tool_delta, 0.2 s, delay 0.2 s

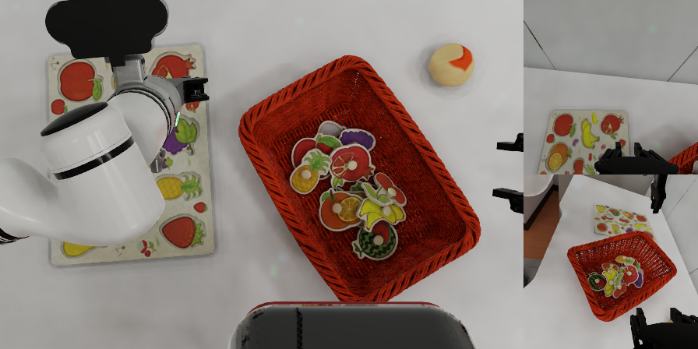R 263 685 119, -59 75 28, 3 -33 94, 46. L -114 702 224, -2 91 41, 100 0 5, 24. Camera 851, -2 99 17, 100 2 0

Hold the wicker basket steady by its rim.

R512459511523514478499 L452534482500477503499
